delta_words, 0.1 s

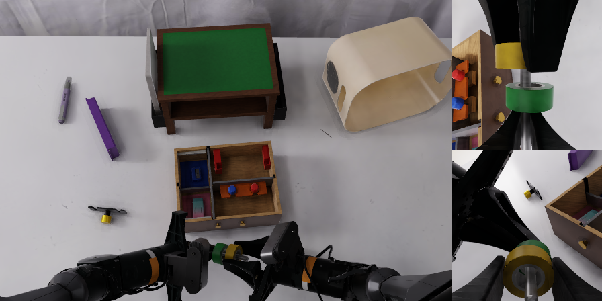R 19 871 229, -88 36 30, 43 37 82, 37. L -33 889 242, 69 63 36, -6 54 -84, 7. Camera 972, 0 89 45, 100 0 0

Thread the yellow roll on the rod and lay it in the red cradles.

R down 4 tipright 1 close 37 L right 0 tipaway 0 close 7
